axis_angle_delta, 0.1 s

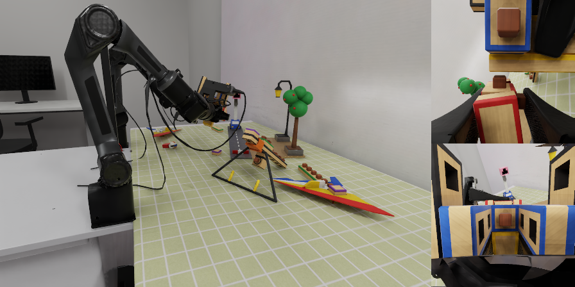R 311 -79 191, 51 83 -20, 80 -55 -24, 31. L 350 -22 196, 66 -74 -10, -42 -26 -87, 43. Camera 32 -842 319, 35 89 -28, 93 -36 1

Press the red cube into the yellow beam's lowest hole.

right position: -0.1 0.1 0.1; rotation: 0.86 -0.27 0.43 0.2; gripper: 0.0
left position: -0.1 0.1 -0.7; rotation: 0.58 0.78 0.23 1.6; gripper: 0.0
